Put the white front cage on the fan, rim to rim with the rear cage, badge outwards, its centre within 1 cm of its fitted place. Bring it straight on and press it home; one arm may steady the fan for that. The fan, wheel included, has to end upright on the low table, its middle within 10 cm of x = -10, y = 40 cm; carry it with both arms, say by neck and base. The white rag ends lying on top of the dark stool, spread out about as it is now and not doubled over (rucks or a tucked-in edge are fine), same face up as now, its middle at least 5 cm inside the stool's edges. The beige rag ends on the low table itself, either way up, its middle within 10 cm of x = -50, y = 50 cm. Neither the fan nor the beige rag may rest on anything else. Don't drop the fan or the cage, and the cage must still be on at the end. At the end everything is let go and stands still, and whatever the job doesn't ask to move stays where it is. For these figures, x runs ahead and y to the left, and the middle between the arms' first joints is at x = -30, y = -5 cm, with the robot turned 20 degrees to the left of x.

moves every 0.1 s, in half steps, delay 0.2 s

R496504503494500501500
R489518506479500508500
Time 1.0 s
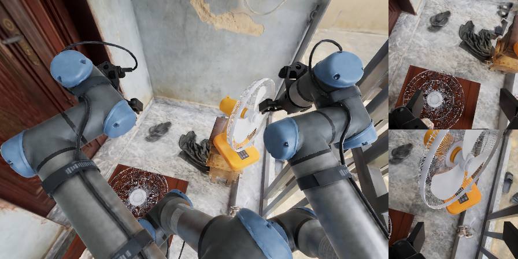C551 R571623370500588548600500499087 L436624372501588547600498501088

R478532514458500517500
R473544523442504528500
R473546533433508537500
R478544540432514544500
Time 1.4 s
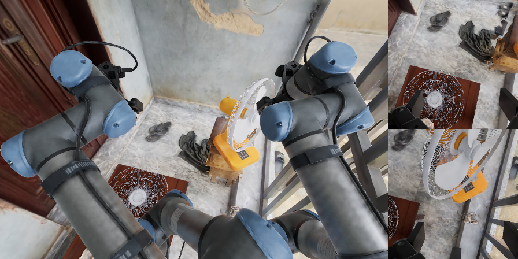C551 R569626370496593537600505499087 L436624372501588547600498501088

R483534545439516547500
R491524544452518540500
R497514533470514527500
R501506516486508512500
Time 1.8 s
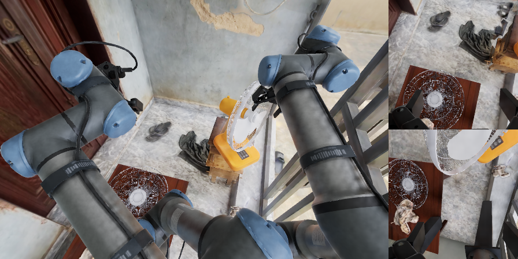C551 R565633377472596498595527485087 L436624372501588547600498501088

R501500504
hold
hold
hold
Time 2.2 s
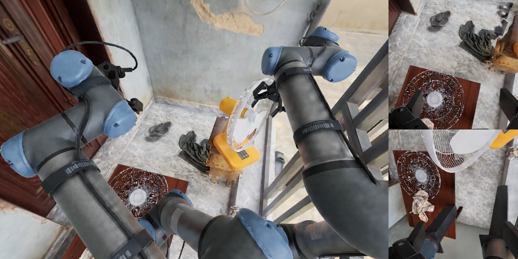C551 R565635381461591488590536475087 L436624372501588547600498501088

R492508501498498498500
R466528502491496493500
R431558499483492485500
R395584493476488476500
R373604480472484466500
R359614469472482456500
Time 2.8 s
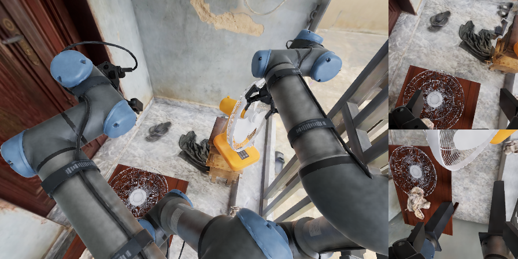C551 R557641381466592480593529476087 L436624372501588547600498501088

R355620455479482449500
R361616444487480447500
R374610436493478448500
R392596435500478451500
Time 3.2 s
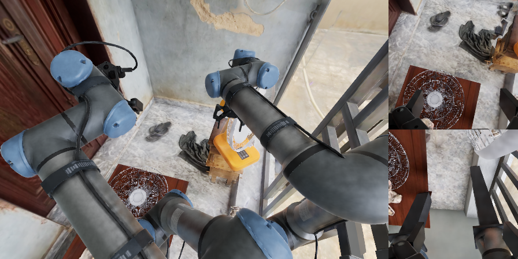C551 R532662375495593464599499484087 L436624372501588547600498501088

R411580440505482457500
R435558450507486468500
R460536468505490481500
R483516485503494491500
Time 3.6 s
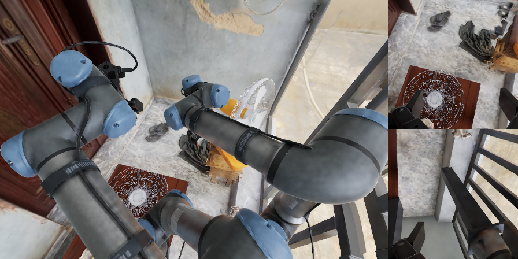C551 R515677365524590464596473495087 L436624372501588547600498501088

R495506497
hold
hold
hold
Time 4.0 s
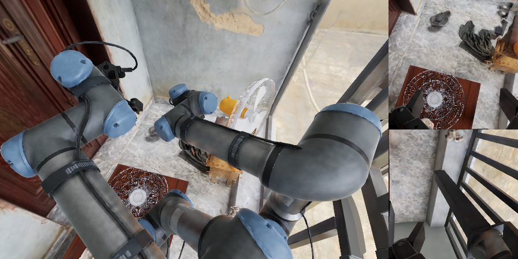C551 R510681361533589468594465499087 L436624372501588547600498501088

hold
R503508504501500496500
R510526513502502488500
R523554529502504473500
R535582543503504459500
R548604555503502447500
R559620563506498436500
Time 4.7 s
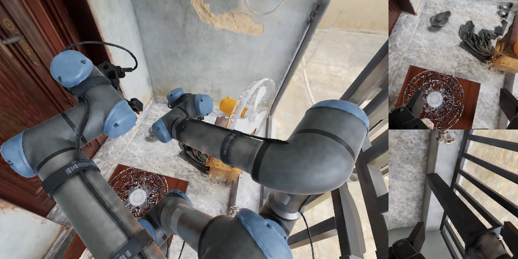C551 R511686363539586468591458498087 L436624372501588547600498501088

R568632568509494430500
R577640570510488427500
R580646568511482429500
R584648565511476431500
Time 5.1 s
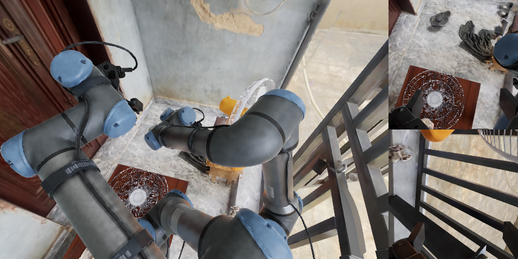C551 R523709376573563472564424496087 L436624372501588547600498501088

R583648559510470436500
R580646554508466440500
R576642544506464448500
R571632535505464457500
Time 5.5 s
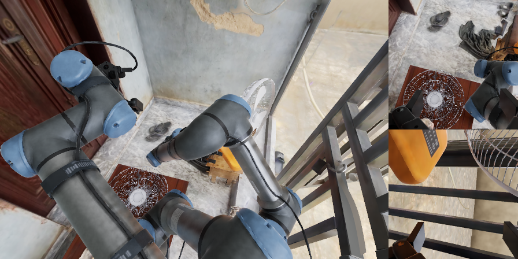C551 R538736387595528489527404497087 L436624372501588547600498501088

R561618526500466465500
R552600518499470472500
R538576510499478482500
R525548504500486490500
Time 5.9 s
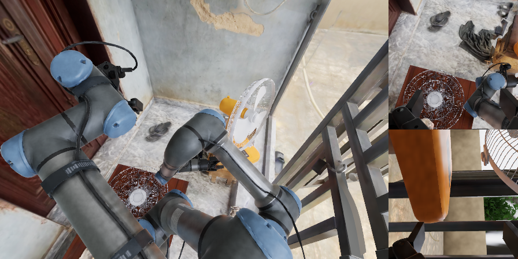C551 R550757393600503509503400498087 L436624372501588547600498501088

R511522502499494496500
R502506502
hold
hold
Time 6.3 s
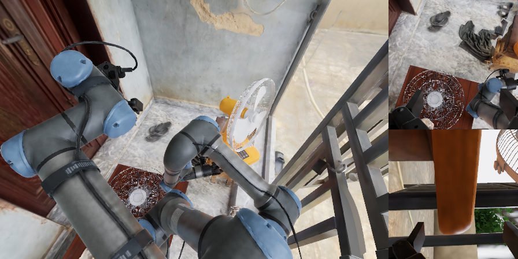C551 R555768394598495519495400499087 L436624372501588547600498501088

hold
R509500503
R517500503
R527500506
R531498505
R534498507
R527498506
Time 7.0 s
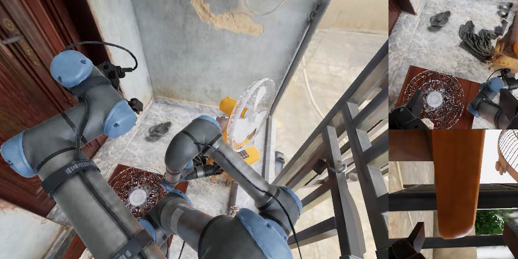C551 R558768395598494520494400499087 L436624372501588547600498501088

R525498506
R527496506
R527494506
R519492505
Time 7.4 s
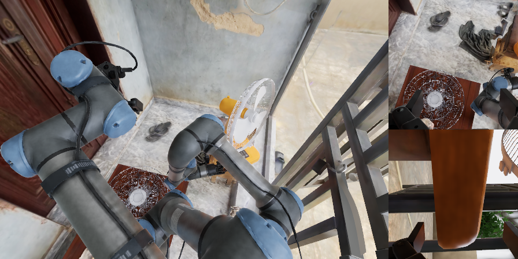C551 R563768396598494520494400499087 L436624372501588547600498501088

R511490504
R505486503
R500486502
R500486500
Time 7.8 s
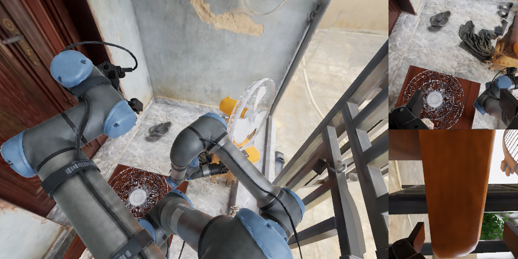C551 R567767396598494520494400499087 L436624372501588547600498501088

R500486500
R500484500
R498484500
R498486500
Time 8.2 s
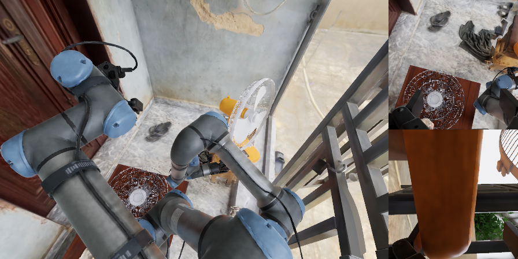C551 R567765396598494519495400499087 L436624372501588547600498501088

R498486500
R486488502
R474488504
R473492507
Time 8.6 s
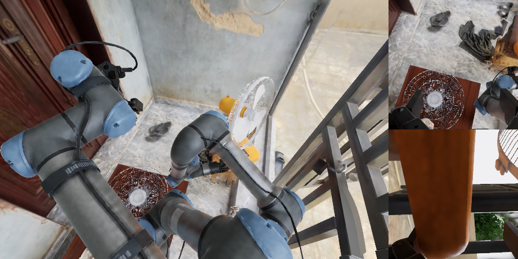C551 R567763396598495520495400499088 L436624372501588547600498501088

R475494506
R473496507
R467496508
R469498507
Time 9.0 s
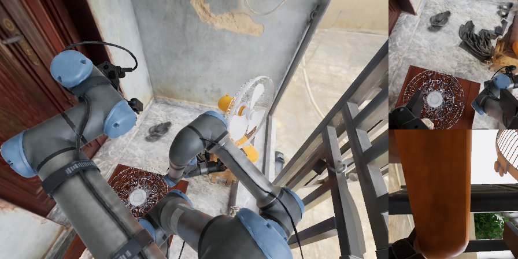C551 R562762397598495519495400499088 L436624372501588547600498501088

R469498509
R469498509
R467498509
R469498509
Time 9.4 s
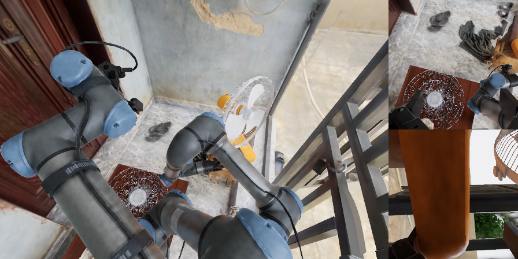C551 R557762399598495519495400499088 L436624372501588547600498501088

R469498511
R469498511
R470498513
R469498511
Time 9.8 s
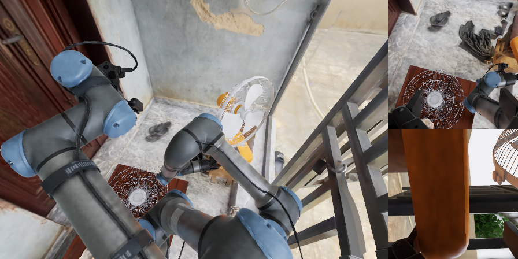C551 R551762401598495519495400499088 L436624372501588547600498501088

R472498513
R470498513
R470498515
R470496515
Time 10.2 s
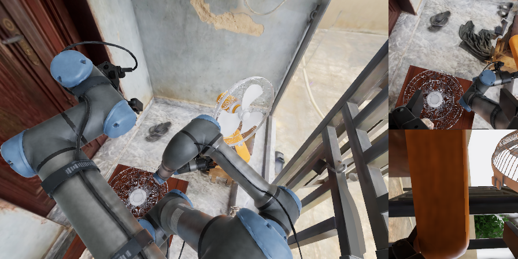C551 R546762403598495519495400499088 L436624372501588547600498501088

R472498515
R472498515
R472498515
R472496515
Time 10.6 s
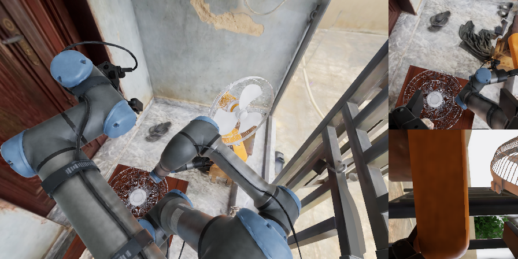C551 R540762406598495519495400499088 L436624372501588547600498501088

R472496517
R473498519
R473498519
R475498518
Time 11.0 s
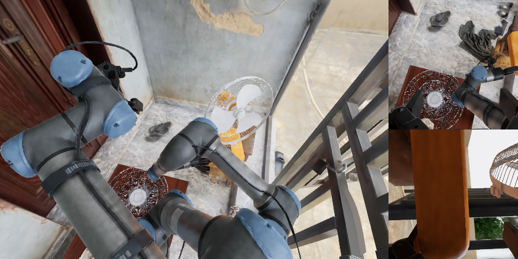C551 R536762409598495519495400499088 L436624372501588547600498501088

R475498518
R475498520
R473498521
R475496520
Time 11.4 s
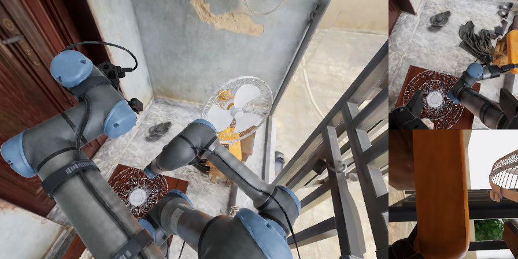C551 R532762412598495519495400499088 L436624372501588547600498501088

R477498520
R479498518
R481498517
R484496515
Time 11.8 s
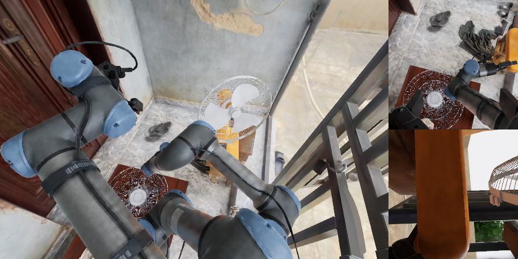C551 R527762416598495519495400499088 L436624372501588547600498501088

R486496514
R488498512
R490498512
R492498511
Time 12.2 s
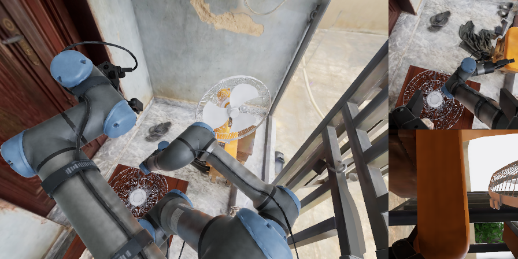C551 R524762419598495520495400499088 L436624372501588547600498501088

R492496511
R492496511
R493496509
R495498507
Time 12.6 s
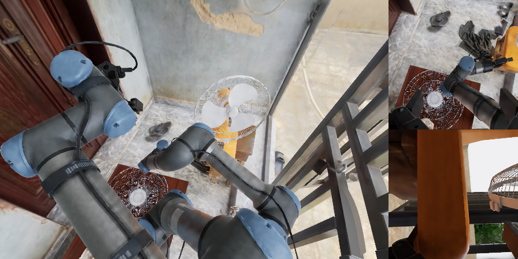C551 R522762421598495519495400499088 L436624372501588547600498501088

R495498507
R495498507
R495496507
R497496507
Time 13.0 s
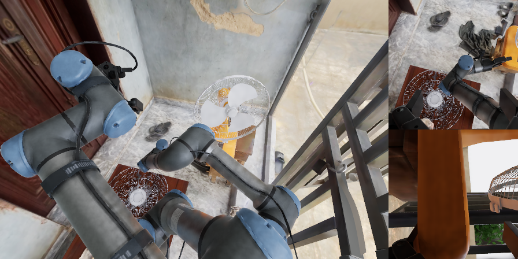C551 R521762422598495519495400499088 L436624372501588547600498501088

R497496505
R497498505
R497498505
R497498505
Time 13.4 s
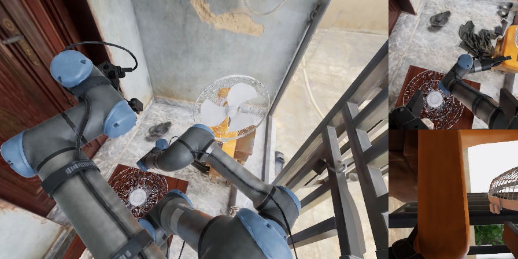C551 R520762423598495520495400499088 L436624372501588547600498501088

R497496505
R497496505
R497496505
R497496505
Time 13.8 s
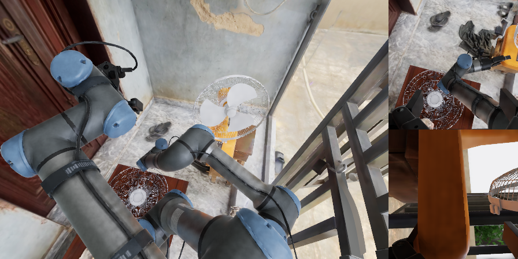C551 R519762424598495519495400499088 L436624372501588547600498501088

R497498505
R497498505
R499498504
R500496502
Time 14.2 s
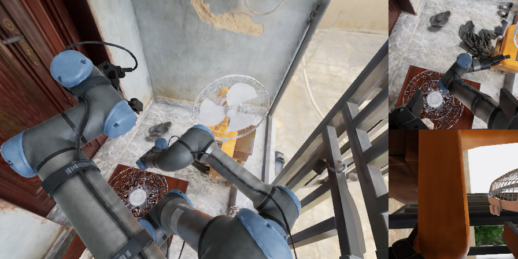C551 R519762424598495520495400499088 L436624372501588547600498501088

R500496502
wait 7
R500500500
R500502500
R500510500
R500516500
R502520500
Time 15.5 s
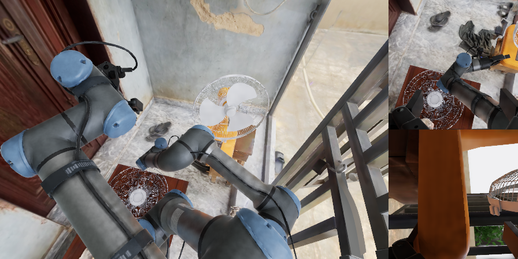C551 R518762425598495519495400499088 L436624372501588547600498501088

R502520500
R498520498
R491522497
R483516495
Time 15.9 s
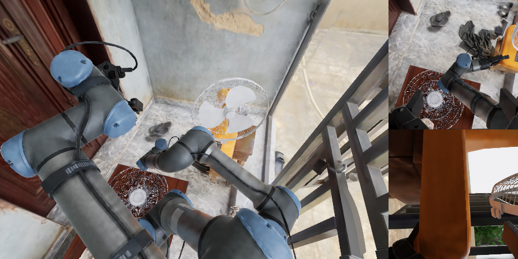C551 R519765425598494519495400499087 L436624372501588547600498501088

R477510494
R477506494
R479506495
R483506495
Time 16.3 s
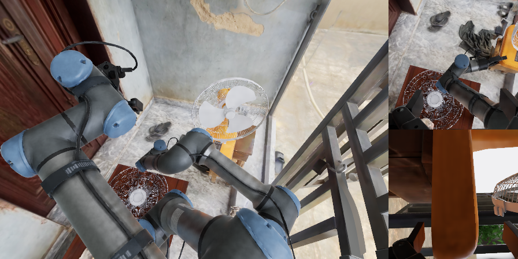C551 R516767424598495519495400499087 L436624372501588547600498501088

R485504494
R487504494
R485504496
R487504496
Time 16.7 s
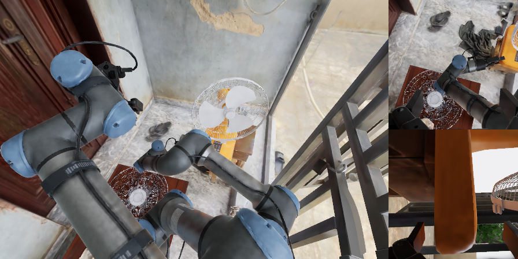C551 R513767424598494519495400499087 L436624372501588547600498501088

R487504496
R489504496
R489504496
R491504495
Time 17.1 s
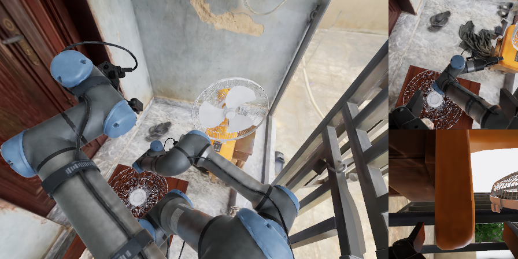C551 R511767424598494519495400499087 L436624372501588547600498501088

R491504495
R491504497
R493504497
R493504497
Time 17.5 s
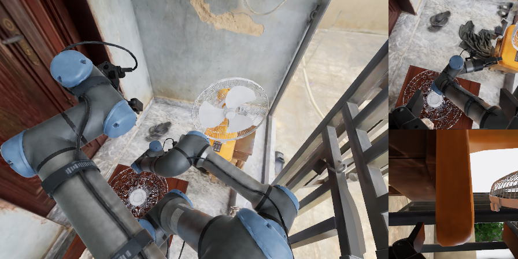C551 R509767423598494519495400499087 L436624372501588547600498501088

R495504497
R493504497
R495504497
R493504497
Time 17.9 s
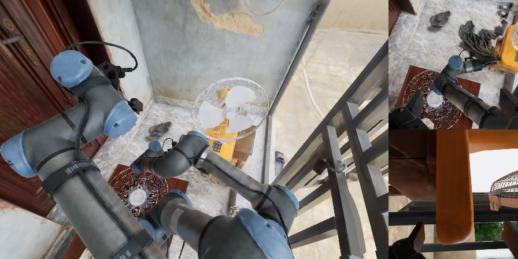C551 R508767423598495519495400499087 L436624372501588547600498501088

R493504497
R493504497
R493504495
R493504495
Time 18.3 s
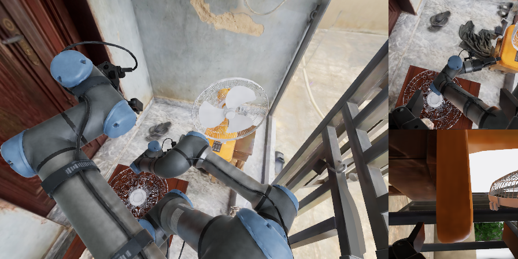C551 R508767423598494519495400499087 L436624372501588547600498501088

R493504497
R496504499
R498504498
R499504496
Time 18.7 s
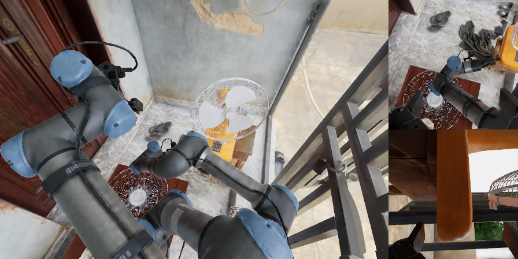C551 R507767423598494519495400499087 L436624372501588547600498501088

R499504496
R500504498
hold
hold
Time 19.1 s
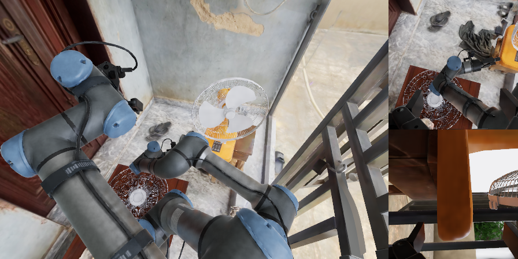C551 R507767423598494519494400499087 L436624372501588547600498501088

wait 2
R499502496
R502502488501506504500
R506502477502512510500
R509500468505518515500
R512502460505522519500
R508506450506528525500
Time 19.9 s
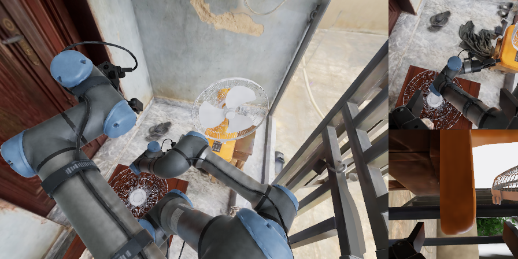C551 R507768420599498515498400498087 L436624372501588547600498501088

R505510442505532532500
R500514437504534538500
R493518434503534542500
R483522434502534546500
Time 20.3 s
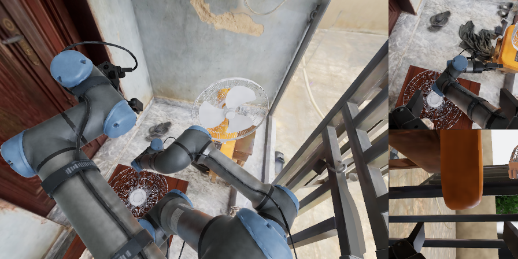C551 R509770410599514498514401494087 L436624372501588547600498501088

R471522436500532551500
R461520437499530555500
R452516441498528559500
R443510447498524561500
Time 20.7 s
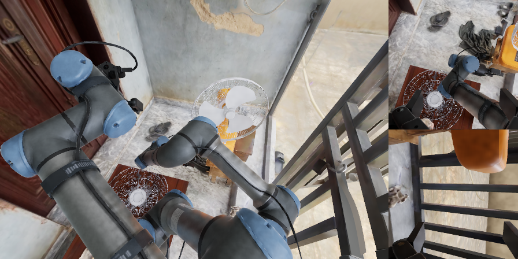C551 R505775398588542478540409488087 L436624372501588547600498501088

R436502454498520563500
R430492459498516563500
R429484465500512563500
R430476469500508559500
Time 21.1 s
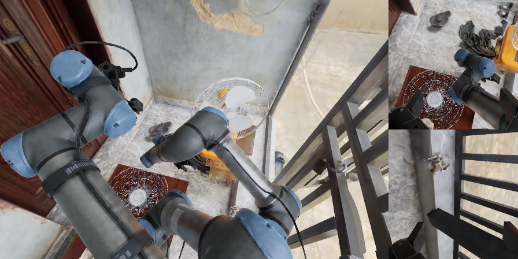C551 R495777389562571466569430481087 L436624372501588547600498501088

R435470474501506555500
R442464479500504551500
R450464482501502544500
R459466486502500536500
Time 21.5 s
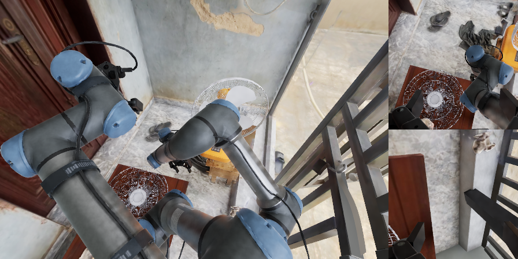C551 R484774383534586463587456477087 L436624372501588547600498501088

R470472489502500526500
R483480495503500516500
R492490499501500506500
R498496500
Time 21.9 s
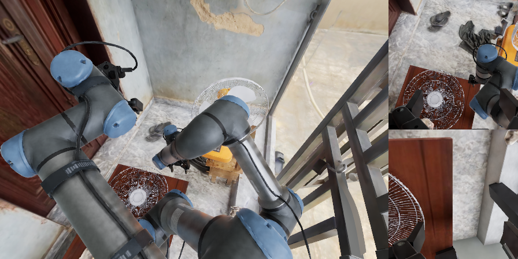C551 R476768380512593464595479476087 L436624372501588547600498501088

hold
hold
hold
hold
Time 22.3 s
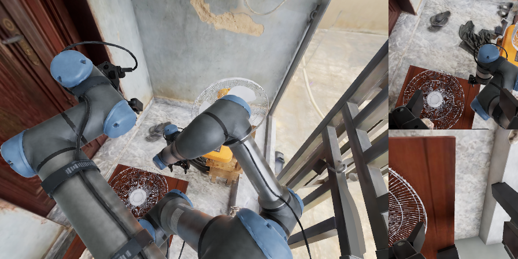C551 R475767380510593464595480476087 L436624372501588547600498501088

R496502503
R490512504501498506500
R479530508504498512500
R471550509505496517500
R463564512506498521500
R459572511506496525500
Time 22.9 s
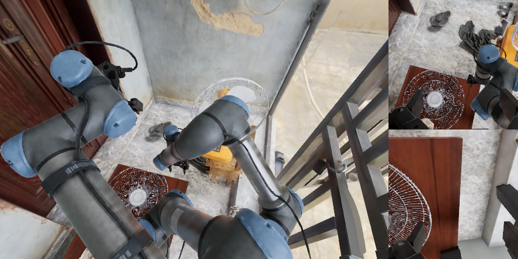C551 R473770381506594466596485477087 L436624372501588547600498501088

R453578512509494529500
R453582510511492533500
R454586506512492535500
R458582501512492537500
